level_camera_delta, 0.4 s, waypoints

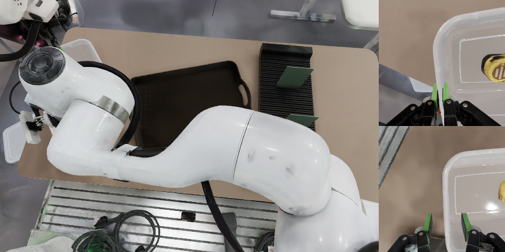R -286 641 249, -19 98 8, -46 -16 87, 48. L -441 660 535, 0 100 0, 47 0 -88, 10. Camera 889, -1 93 36, 100 1 0

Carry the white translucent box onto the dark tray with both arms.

R496519502500500501460 L500500500500500500490
